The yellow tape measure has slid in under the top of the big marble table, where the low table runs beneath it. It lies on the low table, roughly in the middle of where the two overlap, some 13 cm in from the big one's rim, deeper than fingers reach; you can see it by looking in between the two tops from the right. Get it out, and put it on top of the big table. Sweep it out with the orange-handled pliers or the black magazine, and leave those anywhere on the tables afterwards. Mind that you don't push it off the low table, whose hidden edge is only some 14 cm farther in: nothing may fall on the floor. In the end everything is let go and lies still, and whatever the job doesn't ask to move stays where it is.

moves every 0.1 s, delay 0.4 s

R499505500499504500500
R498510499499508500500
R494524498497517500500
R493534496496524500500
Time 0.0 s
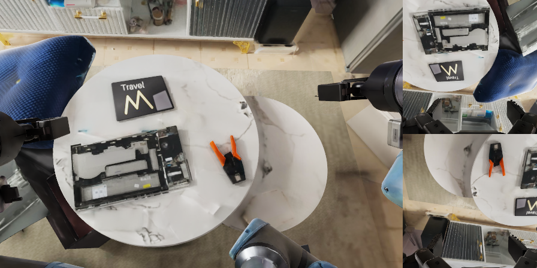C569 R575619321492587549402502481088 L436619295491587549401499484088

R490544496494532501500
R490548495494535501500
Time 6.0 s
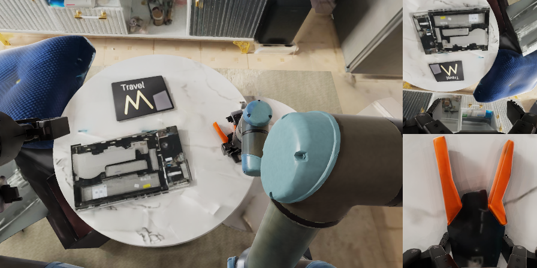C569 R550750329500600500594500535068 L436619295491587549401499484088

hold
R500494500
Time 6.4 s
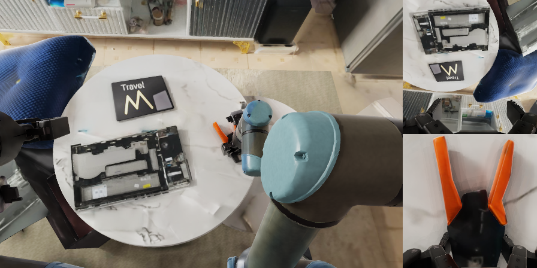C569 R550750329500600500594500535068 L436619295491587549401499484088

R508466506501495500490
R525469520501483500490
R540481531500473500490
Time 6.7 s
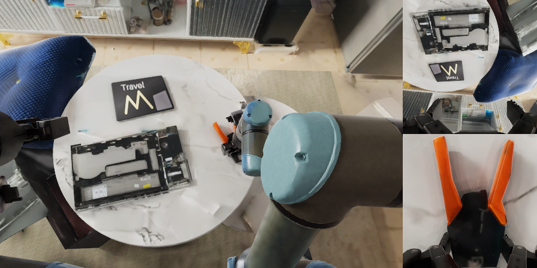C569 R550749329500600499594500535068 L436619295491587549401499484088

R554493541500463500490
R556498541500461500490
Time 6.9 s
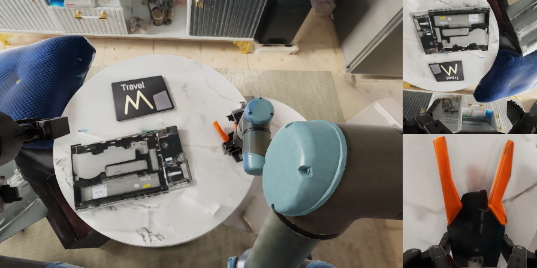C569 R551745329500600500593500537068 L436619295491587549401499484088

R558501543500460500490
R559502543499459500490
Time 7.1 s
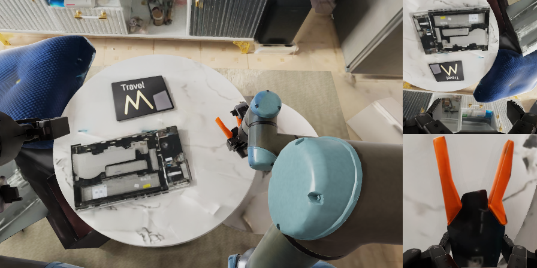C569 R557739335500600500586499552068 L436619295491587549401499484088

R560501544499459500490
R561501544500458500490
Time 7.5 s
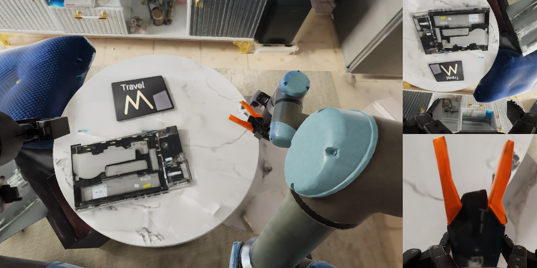C569 R575738348500600500556499583068 L436619295491587549401499484088

R543522531500470500490
R531535522500479500490
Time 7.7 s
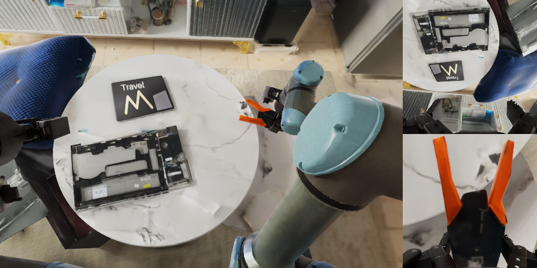C569 R586738356500600500532500595068 L436619295491587549401499484088

R514548509500490500490
R507550506500496500490
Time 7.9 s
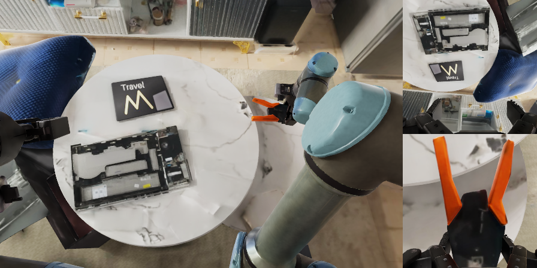C569 R600739366500600500501500600067 L436619295491587549401499484088

R501549500
R500546500
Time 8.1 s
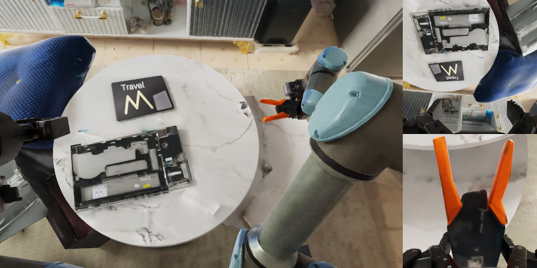C569 R605743370500600500488500599067 L436619295491587549401499484088

R500533500
R500524500
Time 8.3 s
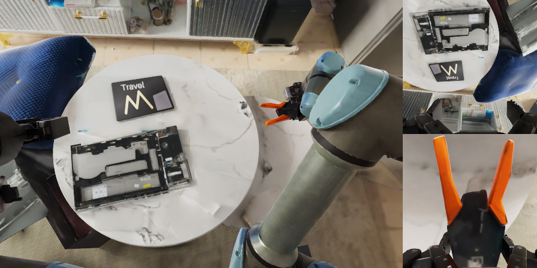C569 R608754372501600501482500598067 L436619295491587549401499484088

R500514500
R500511501
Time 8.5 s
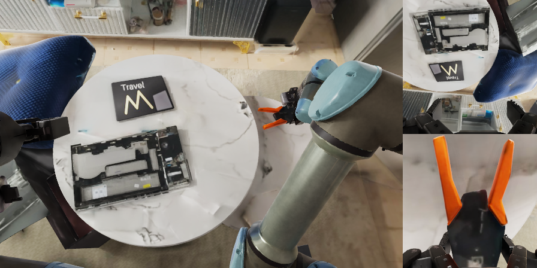C569 R607760372500600500482500598067 L436619295491587549401499484088

R500506501500500500514
R500503501500500500514
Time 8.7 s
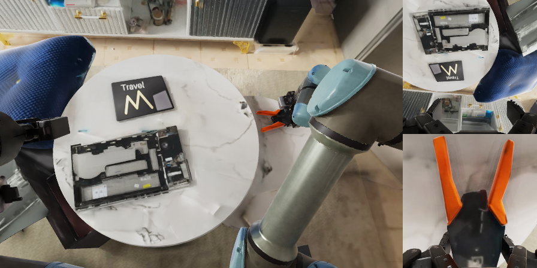C569 R607766372500600500482500598067 L436619295491587549401499484088

R500501500500500500514
R500500500500500500511
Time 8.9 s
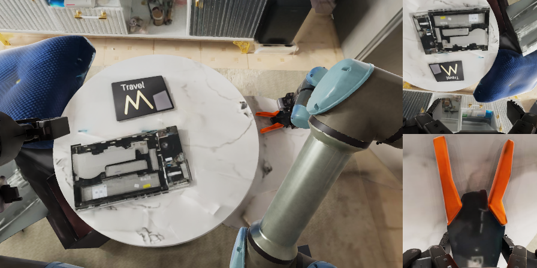C569 R607769372500600500482500598067 L436619295491587549401499484088

hold
hold
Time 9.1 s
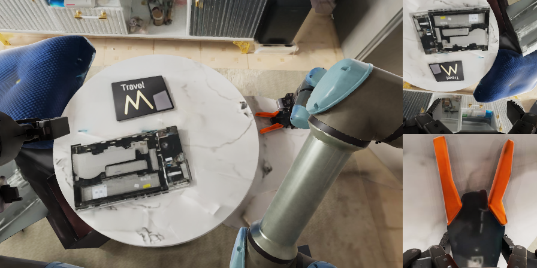C569 R607770372500600500482500598069 L436619295491587549401499484088

hold
hold
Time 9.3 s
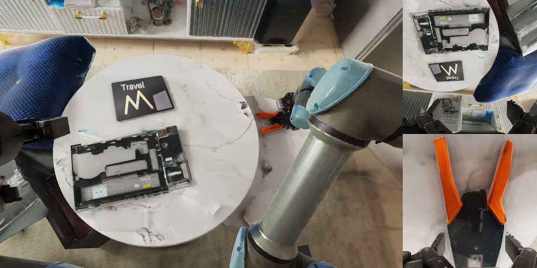C569 R608770372500600500482500598081 L436619295491587549401499484088

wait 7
R500500500499500505500
R501500500498500510500
R502499501496500521500
R503498501495500528500
R504497502494501534500
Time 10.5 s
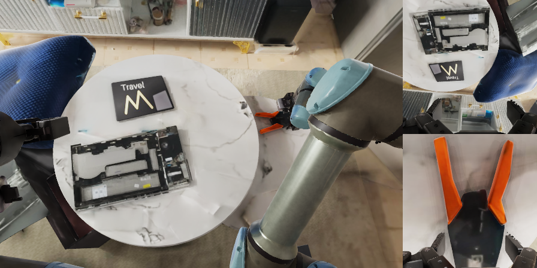C569 R607770372500600500482500598081 L436619295491587549401499484088

R504497501495501534500
R503497501494501535500
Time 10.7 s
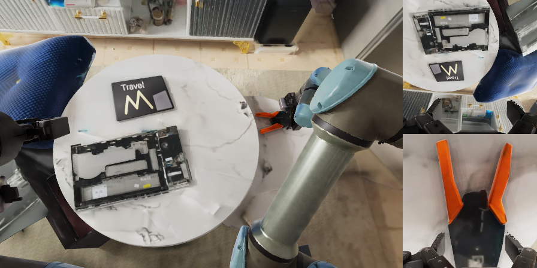C569 R607770372492600498482500598081 L436619295491587549401499484088

R503497501494500535500
R504497502494500534500
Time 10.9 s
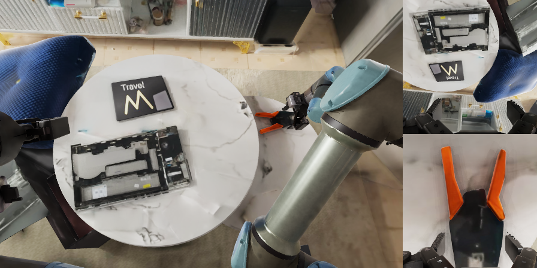C569 R608769372468595494482501598081 L436619295491587549401499484088

R504497501495500533500
R504498501496500525500
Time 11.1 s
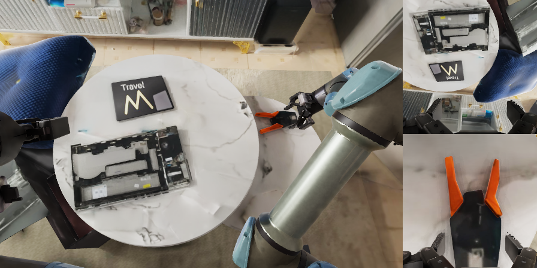C569 R608769372448585491483500598081 L436619295491587549401499484088

R503498501497500518500
R502499500499500508479
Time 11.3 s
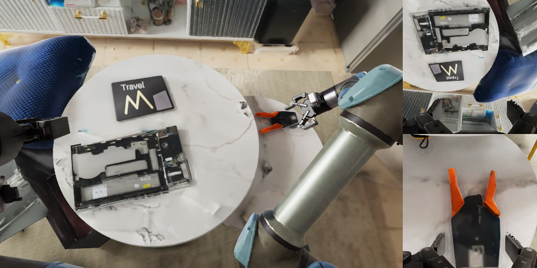C569 R609768372431571487482501598081 L436619295491587549401499484088

R501500500500501504479
R501500500500501500464
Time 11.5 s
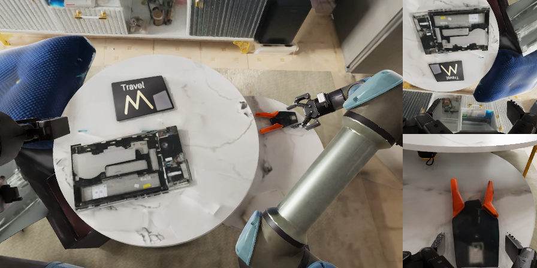C569 R609767372421560486482500598081 L436619295491587549401499484088

R501499501500500500480
R501499501500500500460
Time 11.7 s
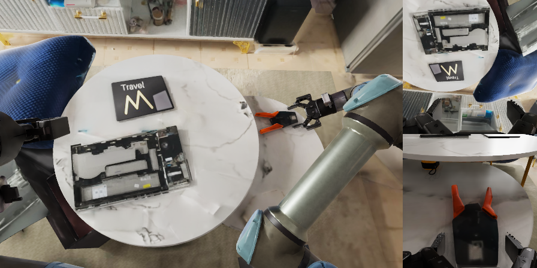C569 R609767372416551484482500598081 L436619295491587549401499484088

R501499501501500500460
R500500500500500500460
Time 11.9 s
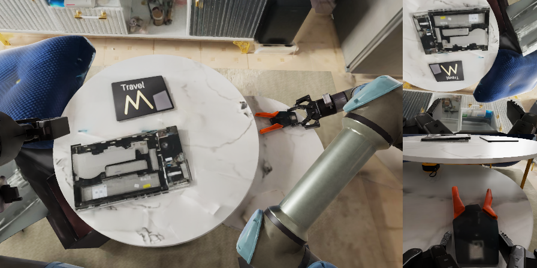C569 R609767372415550485483500598063 L436619295491587549401499484088

hold
hold
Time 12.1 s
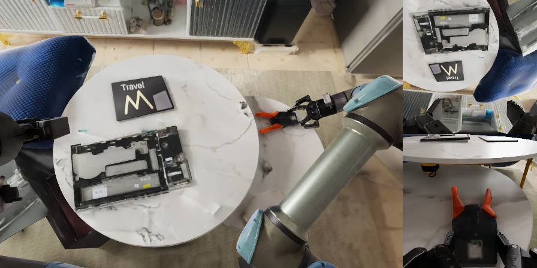C569 R610767372415550485483500598059 L436619295491587549401499484088

hold
hold
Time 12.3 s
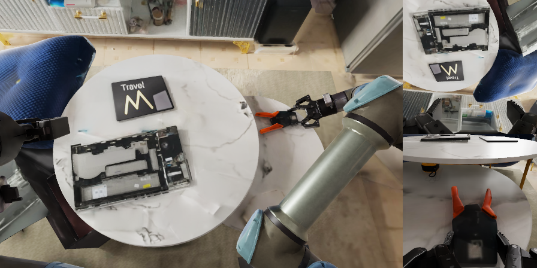C569 R609767372414550485483500599059 L436619295491587549401499484088

R494500498
R489499495
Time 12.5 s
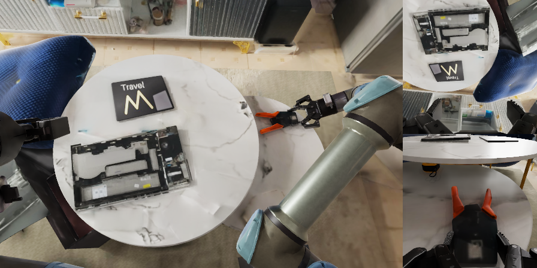C569 R610767372415550485482500598059 L436619295491587549401499484088

R475498487500499501490
R466497482
R455497476500498502490
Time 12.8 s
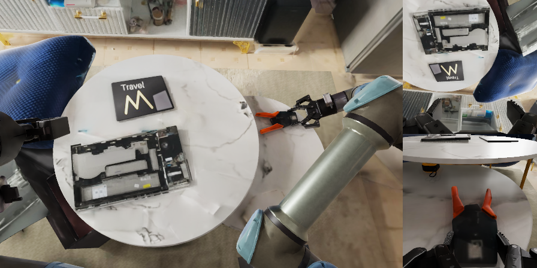C569 R609767372415550485483500598059 L436619295491587549401499484088

R451497474
R449497473500498502490
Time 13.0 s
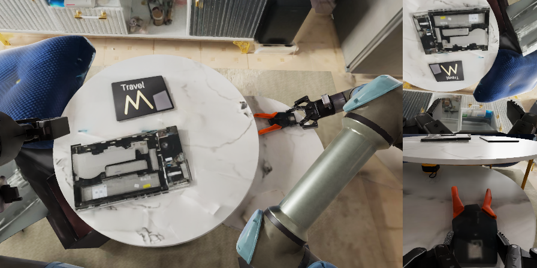C569 R606767370414549485482500598059 L436619295491587549401499484088

R450497475500498502490
R456498480
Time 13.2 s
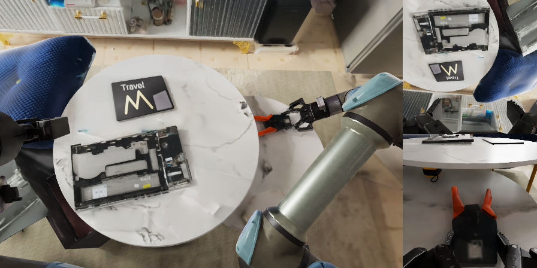C569 R598767366414549484482500598059 L436619295491587549401499484088

R461499484
R464499489
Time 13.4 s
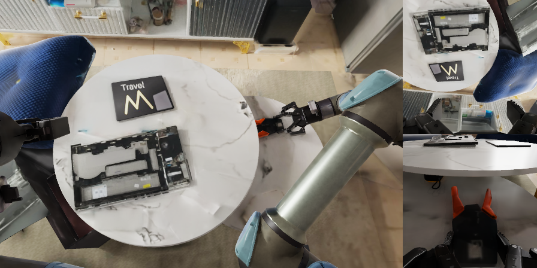C569 R591766362414548483481500598059 L436619295491587549401499484088

R464500491
R467500493
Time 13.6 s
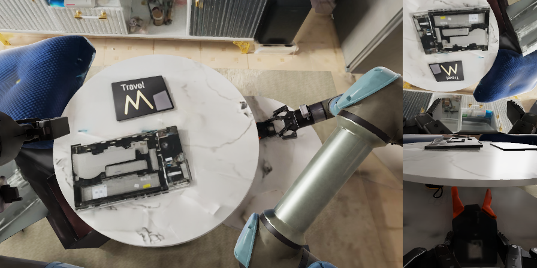C569 R580766357413546482479500598059 L436619295491587549401499484088

R471500494
R477499496
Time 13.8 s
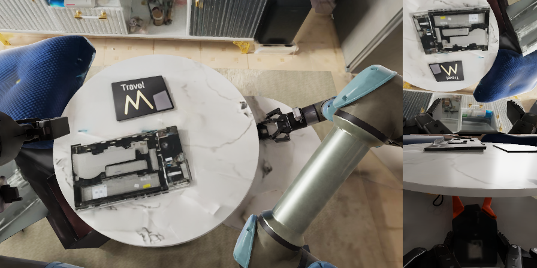C569 R575766355413546482479500598059 L436619295491587549401499484088

R480499496
R486499493
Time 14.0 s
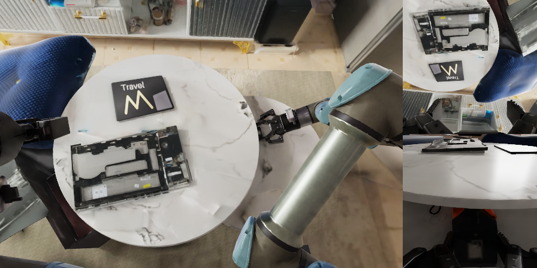C569 R567766353413546482479500598059 L436619295491587549401499484088

R489499489
R496499484
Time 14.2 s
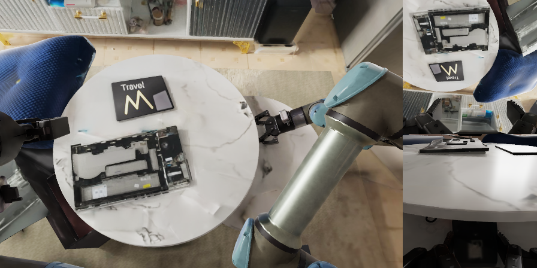C569 R563766352413546482479500598059 L436619295491587549401499484088

R500499482500499501490
R505499478500497501490
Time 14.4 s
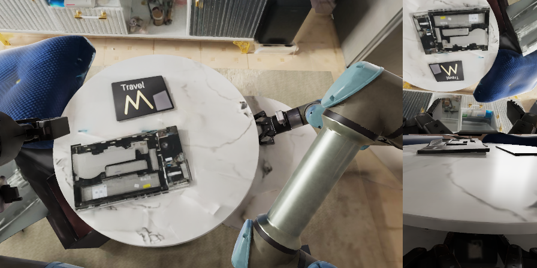C569 R560766351413546482479500598059 L436619295491587549401499484088

R507500476500496500490
R508500474500493499490
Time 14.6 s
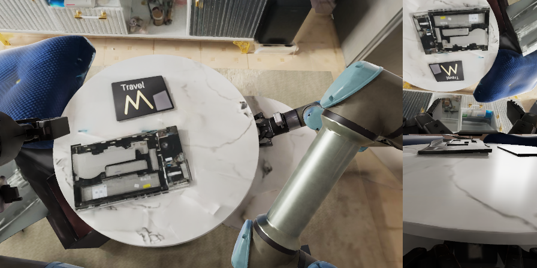C569 R559766349413546482479500598059 L436619295491587549401499484088

R509500475500491500490
R509499475500488500490
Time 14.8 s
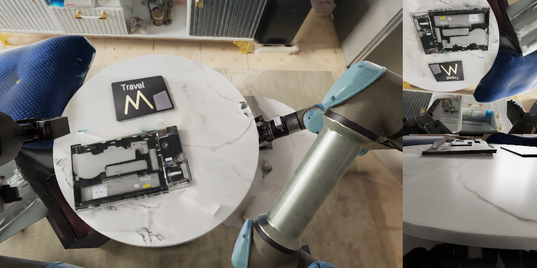C569 R559766345413545480478500598059 L436619295491587549401499484088

R510499475500488500490
R510500477500487500490
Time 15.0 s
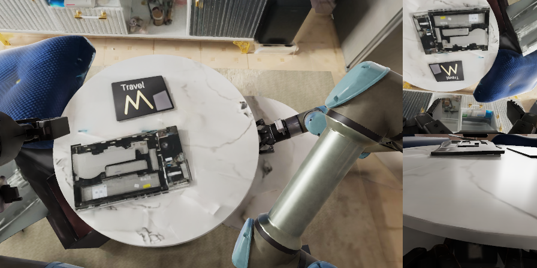C569 R560766340414546478475500597059 L436619295491587549401499484088

R510499480500486500490
R511500482500486500490
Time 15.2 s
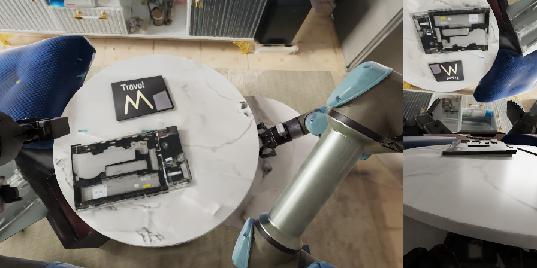C569 R562766335416546471468500595059 L436619295491587549401499484088

R511500480500486500490
R512500482500486500490
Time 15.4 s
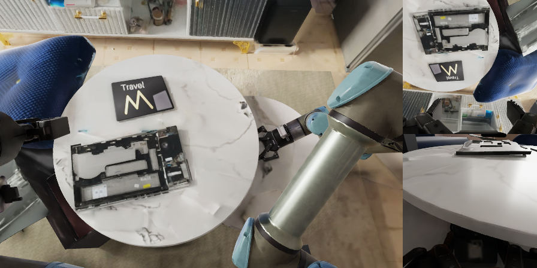C569 R564766330418546465461500592059 L436619295491587549401499484088

R512500483500485500490
R512501486500486500490
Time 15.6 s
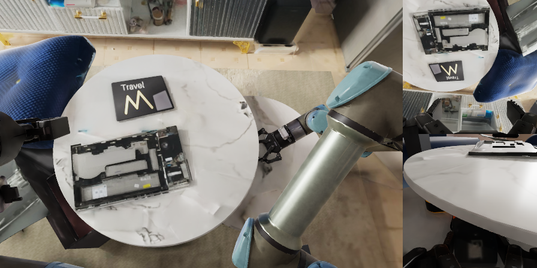C569 R566766327422546458452500588059 L436619295491587549401499484088

R512501487500486500490
R512500489500486500490
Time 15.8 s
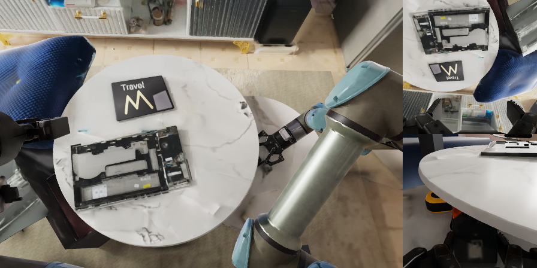C569 R567766325425546453447500585059 L436619295491587549401499484088

R512500489500485500490
R512500490500486500490
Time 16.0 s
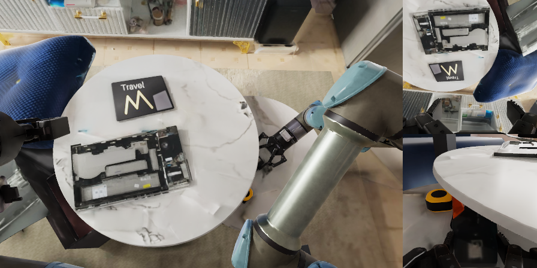C569 R570766322429546446439500579059 L436619295491587549401499484088

R512501491499486500490
R511500493499488500490
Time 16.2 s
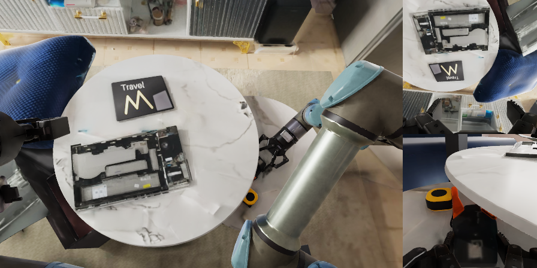C569 R572766320434546440433500574059 L436619295491587549401499484088

R509501494500489500490
R505500496500493500490
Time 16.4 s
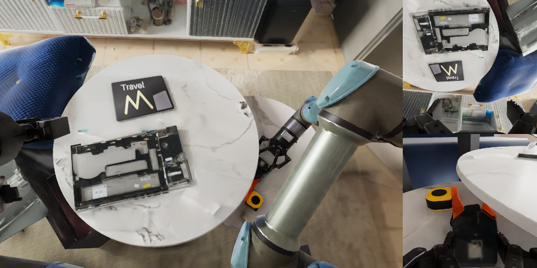C569 R574766318440546435426500567059 L436619295491587549401499484088

R502500499500497500490
hold
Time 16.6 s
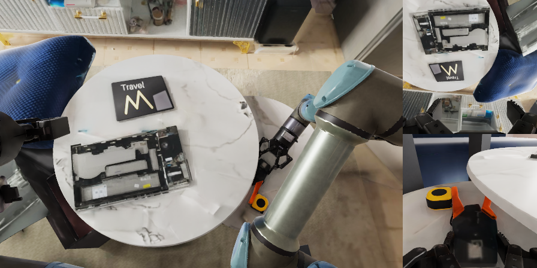C569 R577766316447546428420500559059 L436619295491587549401499484088

hold
hold
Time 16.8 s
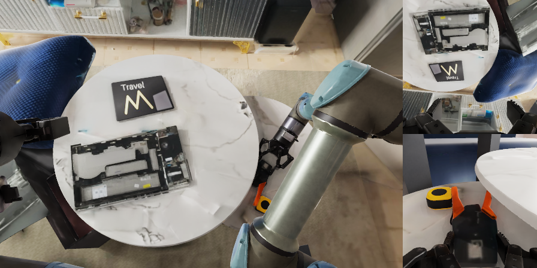C569 R578766315451546426416500555059 L436619295491587549401499484088

hold
R502500505
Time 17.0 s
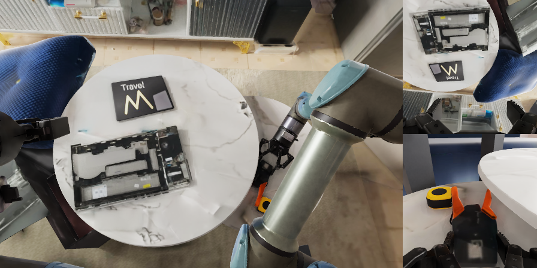C569 R578766316451546426416500555059 L436619295491587549401499484088

R504500511
R510500527501500499490
R513500538502500499490
R514500542
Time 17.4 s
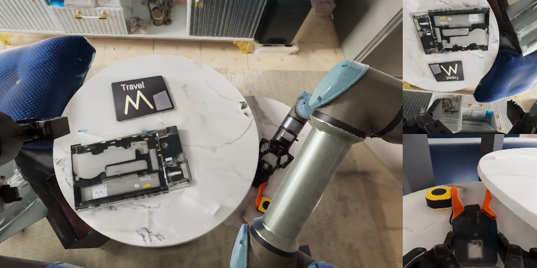C569 R578766316451546426416500555059 L436619295491587549401499484088

R512500536502499499490
R508501525
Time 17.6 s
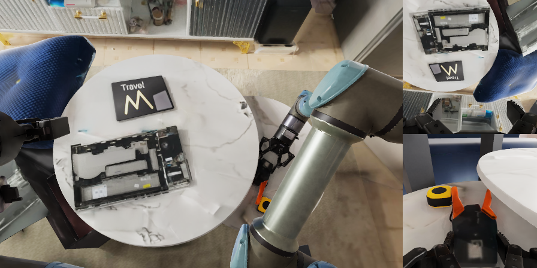C569 R579766319451546426416500555059 L436619295491587549401499484088

R505501517
R502501507500500500518
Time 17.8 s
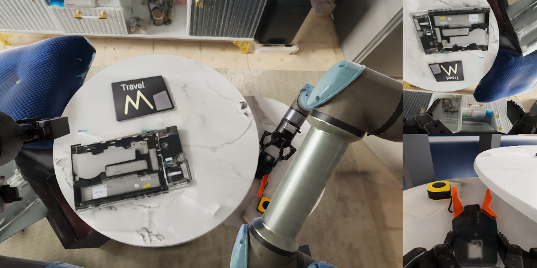C569 R582766326452547426416500555059 L436619295491587549401499484088

R501501503500500500518
R500501500500500500518
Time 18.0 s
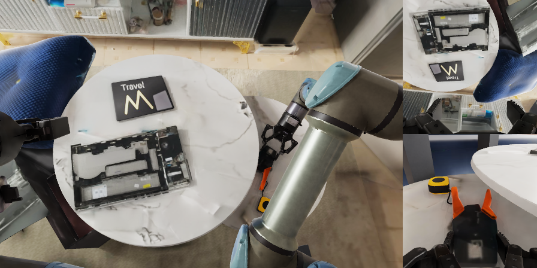C569 R584766332452548427416500555059 L436619295491587549401499484088

R500501500500500500515
hold
